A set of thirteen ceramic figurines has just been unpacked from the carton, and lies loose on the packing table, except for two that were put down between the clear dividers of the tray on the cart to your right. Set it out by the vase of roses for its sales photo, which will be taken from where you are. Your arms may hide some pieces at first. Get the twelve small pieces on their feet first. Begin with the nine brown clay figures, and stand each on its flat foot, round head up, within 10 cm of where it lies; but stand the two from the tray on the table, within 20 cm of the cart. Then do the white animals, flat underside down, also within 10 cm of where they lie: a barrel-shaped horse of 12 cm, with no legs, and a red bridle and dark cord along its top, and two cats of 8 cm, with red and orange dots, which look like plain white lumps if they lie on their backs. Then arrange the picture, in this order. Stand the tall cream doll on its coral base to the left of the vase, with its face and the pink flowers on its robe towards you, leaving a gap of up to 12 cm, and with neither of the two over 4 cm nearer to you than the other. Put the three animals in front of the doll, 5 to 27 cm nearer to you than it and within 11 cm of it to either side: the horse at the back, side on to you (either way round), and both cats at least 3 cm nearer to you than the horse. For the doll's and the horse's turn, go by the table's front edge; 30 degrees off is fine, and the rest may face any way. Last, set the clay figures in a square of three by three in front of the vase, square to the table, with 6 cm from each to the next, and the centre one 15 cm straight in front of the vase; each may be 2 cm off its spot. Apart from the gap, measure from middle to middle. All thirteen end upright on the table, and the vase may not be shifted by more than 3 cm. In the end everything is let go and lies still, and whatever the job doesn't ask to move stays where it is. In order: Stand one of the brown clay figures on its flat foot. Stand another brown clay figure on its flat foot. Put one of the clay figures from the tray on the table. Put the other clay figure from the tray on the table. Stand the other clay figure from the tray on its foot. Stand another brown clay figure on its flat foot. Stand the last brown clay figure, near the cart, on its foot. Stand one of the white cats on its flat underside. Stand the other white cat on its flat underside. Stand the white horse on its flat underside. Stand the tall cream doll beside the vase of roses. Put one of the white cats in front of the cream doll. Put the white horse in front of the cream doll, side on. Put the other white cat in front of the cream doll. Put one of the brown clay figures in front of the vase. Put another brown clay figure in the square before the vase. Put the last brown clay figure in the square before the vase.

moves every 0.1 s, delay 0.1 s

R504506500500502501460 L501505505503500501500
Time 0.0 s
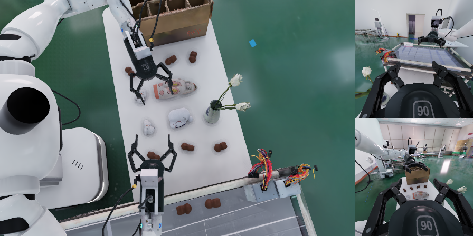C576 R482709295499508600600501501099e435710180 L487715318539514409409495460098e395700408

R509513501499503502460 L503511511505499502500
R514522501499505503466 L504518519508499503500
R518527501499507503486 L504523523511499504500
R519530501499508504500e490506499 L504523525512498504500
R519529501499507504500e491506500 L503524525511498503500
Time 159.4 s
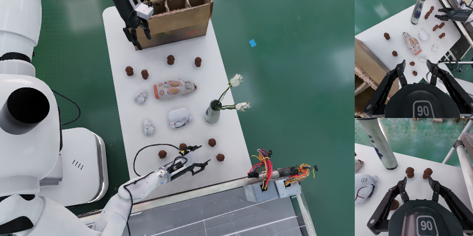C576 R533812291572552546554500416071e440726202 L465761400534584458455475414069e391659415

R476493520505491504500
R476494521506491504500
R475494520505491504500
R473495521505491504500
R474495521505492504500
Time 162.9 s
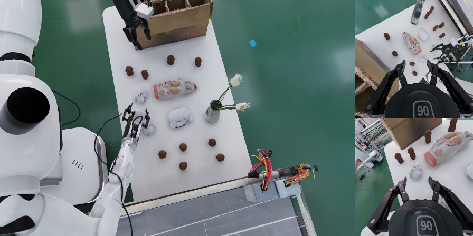C576 R452818349507554584591531473072e437734214 L465761400534584458455475414069e391659415

R498500504
R499500503
hold
hold
R502499500
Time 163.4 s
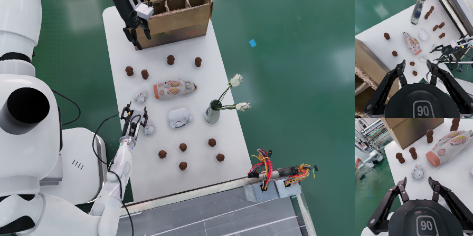C576 R451818350507554584591531473072e438734215 L465761400534584458455475414069e391659415

hold
hold
hold
hold
R500503506500502500500
R501506512
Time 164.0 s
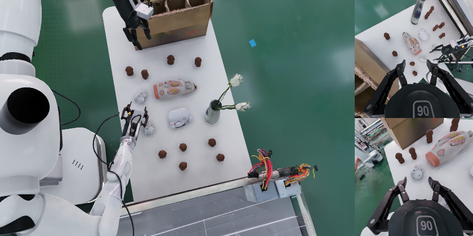C576 R452819351508554584591531472072e438734216 L465761400534584458455475414069e391659415

R501508516500502500500
R502507516
R499506513
R499505511
R499505508
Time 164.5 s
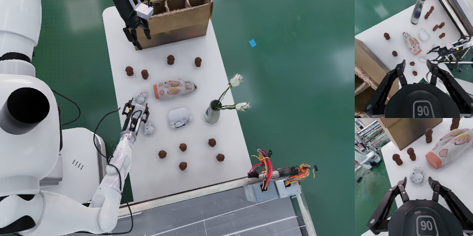C576 R453822357510554583590530470072e435737223 L465761400534584458455475414069e391659415

R498505507
R498504507
R498504507
R498504507
R498502504
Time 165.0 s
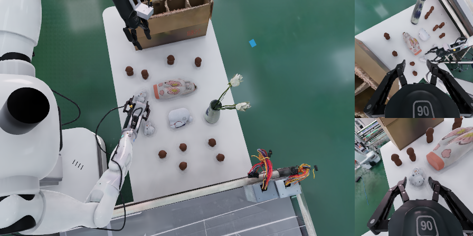C576 R454824360510554584591530470072e430740226 L465761400534584458455475414069e391659415

R498500502
hold
hold
R499500501500500500460
R499500501500500500460
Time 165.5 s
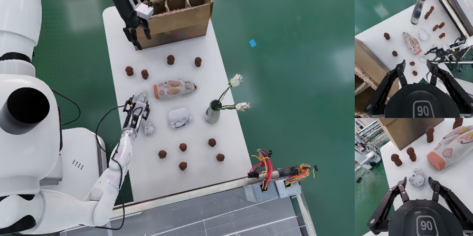C576 R453825361509554584590531470061e430740227 L465761400534584458455475414069e391659415

R500500500500500500460
R501500500500500500460
R501500500500500500460
R501500500500500500460
R500496500
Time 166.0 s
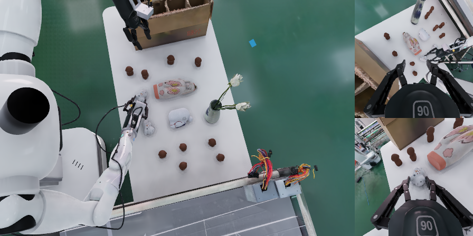C576 R453825361509554584590531470052e431739227 L465761400534584458455475414069e391659415

R500492500
R501487499
R503484499
R504489499
R505495499e516491502
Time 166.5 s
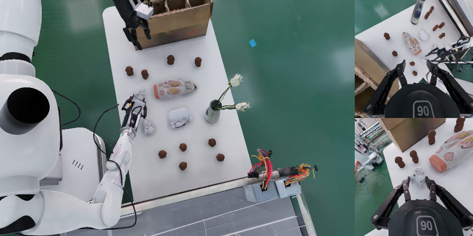C576 R452820361508553584590532471052e440735226 L465761400534584458455475414069e391659415

R503498500
R499498501500502503490e496502499
Re495503498
R498500500501502503490
hold
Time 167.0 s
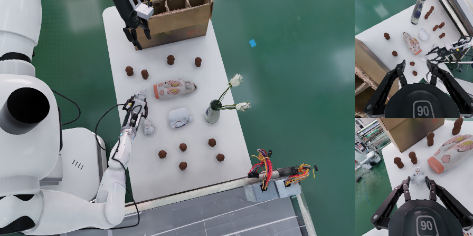C576 R453819361510554584591530470052e443733226 L465761400534584458455475414069e391659415

Re502499500
Re503498501
R502498501500498497490
hold
hold
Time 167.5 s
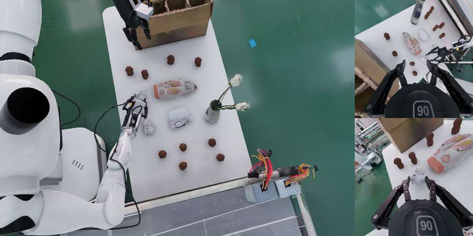C576 R453819361509554584590531470052e443733226 L465761400534584458455475414069e391659415

hold
hold
hold
hold
hold
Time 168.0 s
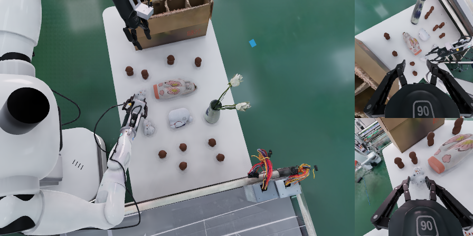C576 R453819361509554584590531470052e444733226 L465761400534584458455475414069e391659415

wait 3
R499498498500497497490
R499495496499494495490
R499493490499489491490
R500490486499486488490e507492484
R498494480498486487490
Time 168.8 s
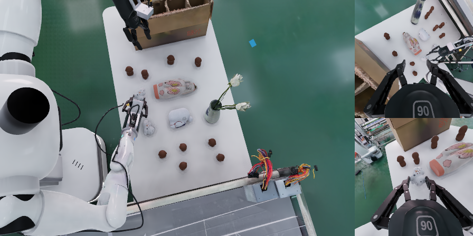C576 R453816358504554584597518484052e446731223 L465761400534584458455475414069e391659415

R497493480498486488490
R498495481499486487490
R499496481499487486490
R494500483498487487490e500496488
R495500486498487486490
